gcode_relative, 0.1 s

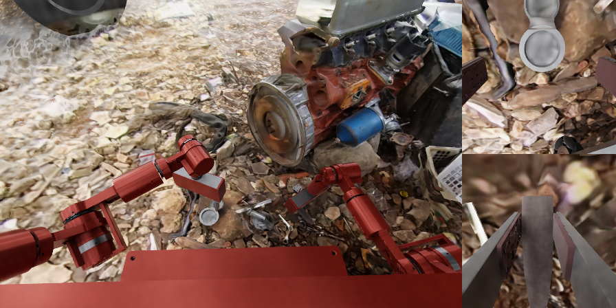R 500 -264 52, 16 3 -99, 52 -85 6, 26. L 467 97 167, -3 -3 -100, -43 -90 4, 93. Base. Camera 114 -1 883, 62 0 -78, -2 -100 -2

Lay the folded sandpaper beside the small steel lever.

T1 G91 G1 X-2.2 Y-1.2 Z-7.2 A-0.1 B0.3 C0.0 S22.7
T2 G91 G1 X0.0 Y0.0 Z0.0 A0.0 B0.0 C0.0 S93.8
